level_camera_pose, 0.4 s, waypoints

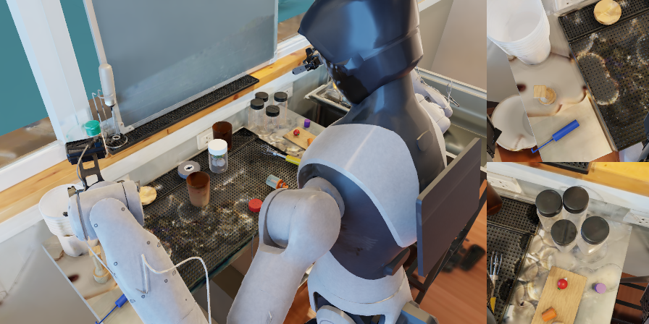R 189 621 1246, -73 56 39, 46 -1 89, 121. L -288 602 614, -33 57 75, 92 2 39, 121. Camera 903, 0 64 77, 100 0 0
R547655561427556539546499589121 L428650403467557575592502539121

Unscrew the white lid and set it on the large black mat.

R540659555427557536544500590082
